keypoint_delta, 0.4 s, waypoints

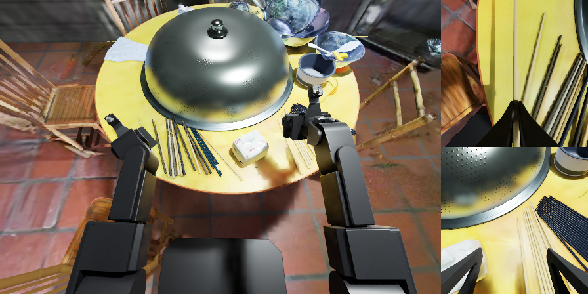R 237 482 363, -8 66 74, 100 1 9, 75. L -255 554 308, -25 86 45, 74 -13 66, 6. Base. Camera 626, 1 87 49, 100 -1 0

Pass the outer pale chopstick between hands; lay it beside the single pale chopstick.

R465486492481500480459519490 L515483469528491519534495531 B500500500
